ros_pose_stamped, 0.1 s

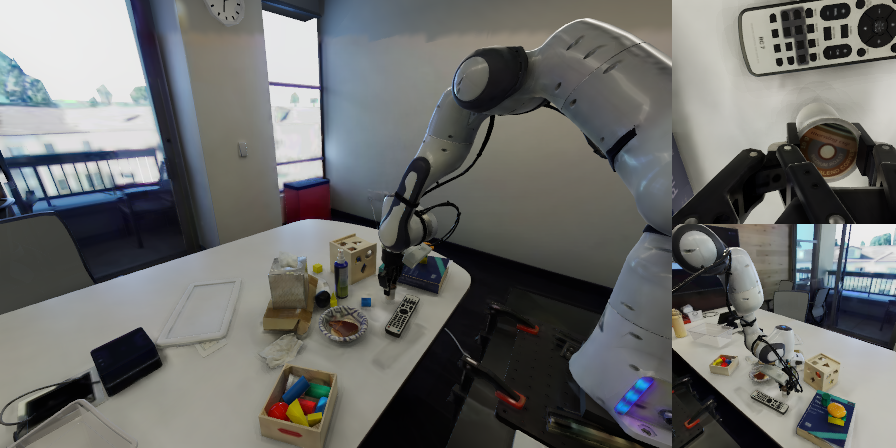R 528 -200 54, 1 0 -100, 2 100 0, 40. Camera 159 533 617, 60 -72 -36, -77 -63 -2
pose: {position: {x: 0.5282, y: -0.1995, z: 0.0545}, orientation: {x: 0.010, y: 1.000, z: 0.000, w: 0.003}}
gripper: {position: 0.0397}

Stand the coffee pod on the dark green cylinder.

pose: {position: {x: 0.5464, y: -0.2501, z: 0.1246}, orientation: {x: 0.005, y: 1.000, z: -0.008, w: -0.007}}
gripper: {position: 0.0000}
